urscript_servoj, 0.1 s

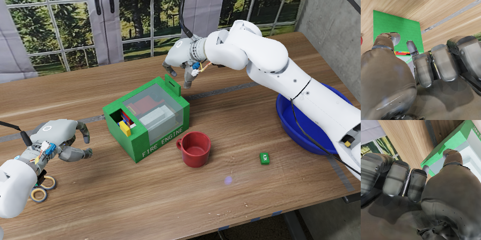R joints -12 -39 -39 -98 -49 8 53, 659 -121 208, 20 -23 -95, -93 -35 -10, 39, tips -58 -138 234, -56 -187 236, -23 -143 136, -2 -144 133, 17 -151 126. L joints 40 74 37 -120 13 11 -6, 547 170 150, 15 -26 -95, 99 6 14, 17, tips -74 150 217, -74 173 217, -45 148 126, -24 150 123, -4 157 116. Camera 39 67 852, 59 -17 -79, -28 -96 0
servoj([-0.2071, -0.6822, -0.6789, -1.7075, -0.8573, 0.1480, 0.9307]) # right
rq_move(148) # right
set_thumb([-0.058, -0.138, 0.234]) # right
set_index([-0.056, -0.187, 0.236]) # right
set_middle([-0.023, -0.143, 0.136]) # right
set_ring([-0.002, -0.144, 0.133]) # right
set_little([0.017, -0.151, 0.126]) # right
servoj([0.7051, 1.2901, 0.6509, -2.0980, 0.2203, 0.1907, -0.1075]) # left
rq_move(210) # left
set_thumb([-0.074, 0.150, 0.217]) # left
set_index([-0.074, 0.173, 0.217]) # left
set_middle([-0.045, 0.148, 0.126]) # left
set_ring([-0.024, 0.150, 0.123]) # left
set_little([-0.004, 0.157, 0.116]) # left

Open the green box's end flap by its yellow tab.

servoj([-0.0959, -0.5993, -0.7373, -1.5654, -0.8710, 0.2315, 0.9114]) # right
rq_move(144) # right
servoj([0.6967, 1.2217, 0.6401, -2.1887, 0.1933, 0.3728, -0.1442]) # left
rq_move(203) # left
set_index([-0.074, 0.172, 0.217]) # left
